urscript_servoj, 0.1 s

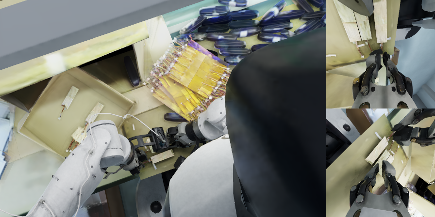R joints -51 -58 2 -106 -110 -33 17, 187 94 15, 0 69 -72, 61 57 55, 9. L joints 73 -35 -38 -118 42 -41 -72, 156 194 25, -27 -21 -94, -96 3 27, 2. Camera 121 130 1076, 16 -6 -99, -34 -94 0
servoj([-0.8911, -1.0063, 0.0292, -1.8539, -1.9158, -0.5764, 0.2907]) # right
rq_move(236) # right
servoj([1.2792, -0.6117, -0.6649, -2.0639, 0.7277, -0.7201, -1.2527]) # left
rq_move(251) # left

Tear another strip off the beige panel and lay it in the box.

servoj([-0.8932, -1.0067, 0.0293, -1.8556, -1.9106, -0.5860, 0.3042]) # right
rq_move(235) # right
servoj([1.3683, -0.4958, -0.6846, -2.2084, 0.9233, -0.6303, -1.1134]) # left
rq_move(255) # left
